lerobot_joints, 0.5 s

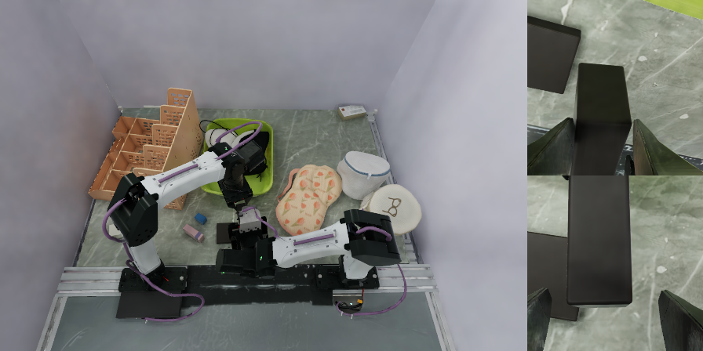R joints 91 95 54 -28 61 66, 131 19 106, 88 19 -44, 20 -98 -1, 60. L joints -49 101 84 -67 -5 -72, 209 38 129, 14 -1 -99, 39 -92 7, 33. Camera -188 1 957, 52 -4 -85, -2 -100 4
{"right_j1.pos": 90.8, "right_j2.pos": 94.9, "right_j3.pos": 54.4, "right_j4.pos": -27.6, "right_j5.pos": 60.7, "right_j6.pos": 65.7, "right_grip.pos": 67, "left_j1.pos": -49.2, "left_j2.pos": 101.2, "left_j3.pos": 84.3, "left_j4.pos": -67.2, "left_j5.pos": -5.2, "left_j6.pos": -71.6, "left_grip.pos": 36}

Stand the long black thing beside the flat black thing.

{"right_j1.pos": 87.1, "right_j2.pos": 94.4, "right_j3.pos": 51.3, "right_j4.pos": -16.2, "right_j5.pos": 58.1, "right_j6.pos": 57.1, "right_grip.pos": 67, "left_j1.pos": -49.2, "left_j2.pos": 101.2, "left_j3.pos": 84.3, "left_j4.pos": -67.2, "left_j5.pos": -5.2, "left_j6.pos": -71.6, "left_grip.pos": 0}
